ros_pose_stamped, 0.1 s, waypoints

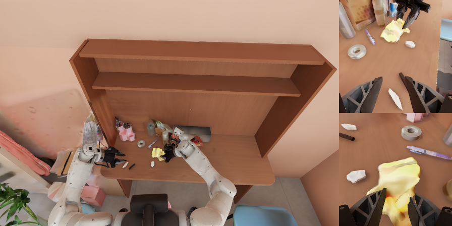R 524 -30 32, 25 65 -72, 93 -36 0, 26. L 467 229 97, 23 -71 -67, -95 -31 0, 36. Camera -119 -59 1170, 68 -2 -73, -2 -100 1
right_pose: {position: {x: 0.5243, y: -0.0295, z: 0.0320}, orientation: {x: -0.763, y: -0.526, z: -0.310, w: 0.212}}
right_gripper: {position: 0.0256}
left_pose: {position: {x: 0.4674, y: 0.2293, z: 0.0970}, orientation: {x: 0.740, y: -0.535, z: 0.330, w: 0.240}}
left_gripper: {position: 0.0357}

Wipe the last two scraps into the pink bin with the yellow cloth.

right_pose: {position: {x: 0.5143, y: -0.0040, z: 0.0328}, orientation: {x: -0.718, y: -0.586, z: -0.292, w: 0.236}}
right_gripper: {position: 0.0000}
left_pose: {position: {x: 0.4672, y: 0.2294, z: 0.0969}, orientation: {x: 0.739, y: -0.535, z: 0.331, w: 0.240}}
left_gripper: {position: 0.0351}
